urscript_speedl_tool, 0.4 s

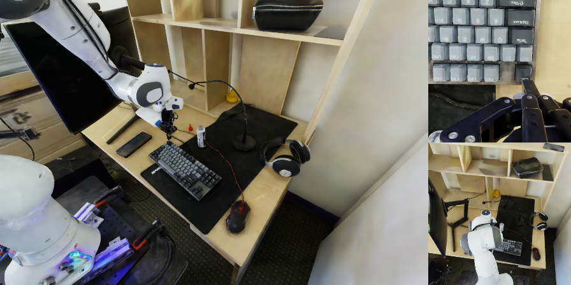R -234 553 671, -4 100 -1, -75 -2 66, 0. Camera 617, -1 66 75, 100 2 0

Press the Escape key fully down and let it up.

speedl(in_tool([0.002, 0.002, -0.002, -0.01, 0.01, 0.00]), a=5)
rq_move(255)
